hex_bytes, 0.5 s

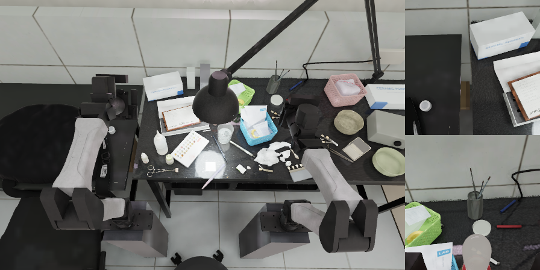R 331 752 544, 8 34 94, 100 1 -9, 36. L -274 718 519, 0 69 72, 100 1 -2, 74. Camera 929, 1 86 51, 100 -1 0

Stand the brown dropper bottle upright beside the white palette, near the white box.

7AE5FC59078C7E5811FFF80080080080080080001A
